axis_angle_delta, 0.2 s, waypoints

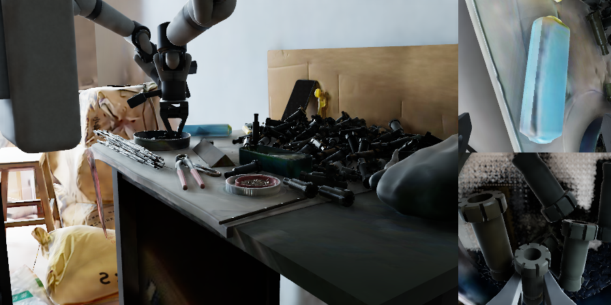R 337 203 27, 0 0 -100, 48 87 0, 13. L 471 383 88, 30 -68 -67, -34 -73 59, 89. Camera -178 -750 210, 57 80 -20, 82 -58 0

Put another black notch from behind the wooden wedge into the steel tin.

right position: -0.2 0.1 -0.2; rotation: -0.23 -0.73 0.65 0.8; gripper: 2.5
left position: 0.0 0.0 0.0; rotation: 0.19 -0.61 -0.77 0.9
